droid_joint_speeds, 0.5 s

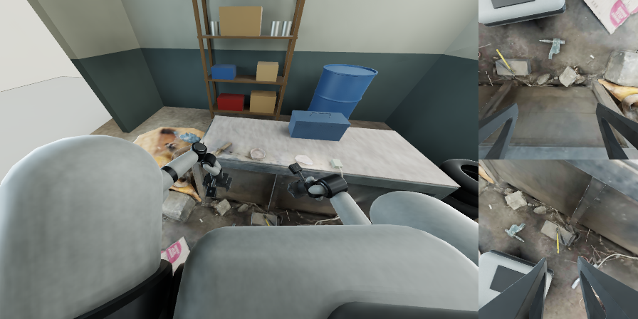R joints 24 37 3 -144 15 75 -12, 422 -204 710, 48 18 -86, 37 -93 1, 34. L joints -26 31 -33 -82 -72 -75 -65, 449 163 672, -9 2 -100, 16 99 0, 89. Torso joints 560. Base. Camera 64 59 1278, 70 -1 -71, -1 -100 0

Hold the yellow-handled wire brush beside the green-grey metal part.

[0.00, 0.09, 0.01, -0.01, 0.23, 0.00, 0.14, 0.62, -0.04, 0.02, -0.13, -0.08, -0.25, -0.05, 0.28, 0.01, 0.000, 0.000, 0.000, 0.000]
